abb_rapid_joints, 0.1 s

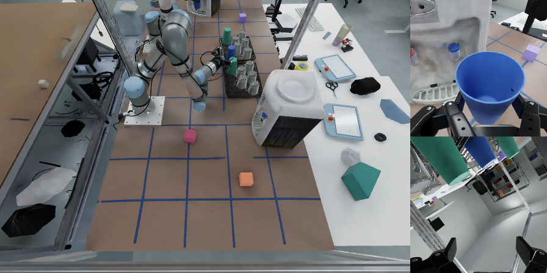R joints 84 -50 123 -253 -34 212, 574 -70 234, 64 77 0, -64 54 55, 87. L joints -11 -83 -157 20 58 17, 340 693 208, 64 54 -54, 68 -73 7, 69. Camera 432 -1123 1004, -2 48 -88, 100 0 -2
T_ROB_R: MoveAbsJ [84.5,-49.6,122.9,-253.1,-34.4,212.4], vmax, fine, tool0;
T_ROB_R: g_MoveTo 87.2;
T_ROB_L: MoveAbsJ [-10.9,-82.5,-157.0,20.3,57.6,17.3], vmax, fine, tool0;
T_ROB_L: g_MoveTo 68.9;

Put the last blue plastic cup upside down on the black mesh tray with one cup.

T_ROB_R: MoveAbsJ [84.5,-49.7,122.9,-253.1,-34.4,212.5], vmax, fine, tool0;
T_ROB_R: g_MoveTo 87.6;
T_ROB_L: MoveAbsJ [-24.6,-87.8,-147.2,10.0,54.6,6.4], vmax, fine, tool0;
T_ROB_L: g_MoveTo 29.3;
